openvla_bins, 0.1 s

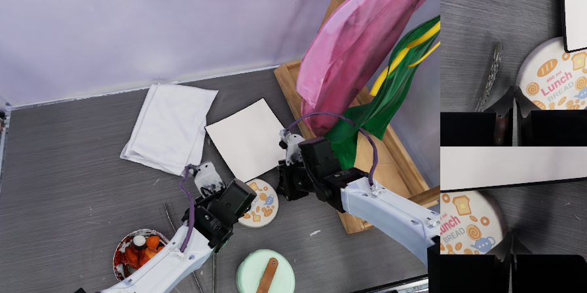R 165 118 776, -40 5 91, 89 -23 40, 0. L 16 163 743, 2 -14 99, 89 -45 -8, 0. Camera 769, 0 -43 -90

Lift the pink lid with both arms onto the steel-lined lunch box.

128 128 128 128 128 128 0 128 128 128 128 129 129 0
